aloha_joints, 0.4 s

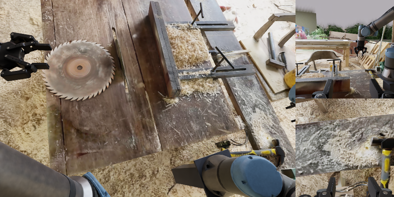R joints -134 -74 -139 -50 85 54, 134 -654 118, 0 -17 -99, -99 15 -3, 52. L joints -59 -115 -92 -151 42 -181, 472 194 280, -21 -98 0, -98 21 0, 58. Camera 126 71 724, 33 -24 -91, -29 -95 14
[-1.034, -2.006, -1.603, -2.643, 0.729, -3.167, 0.66, -2.347, -1.295, -2.420, -0.880, 1.484, 0.942, 0.60]

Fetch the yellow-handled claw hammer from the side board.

[-1.034, -2.006, -1.603, -2.643, 0.729, -3.167, 0.66, -2.691, -1.709, -2.502, -0.489, 1.571, 0.664, 0.60]
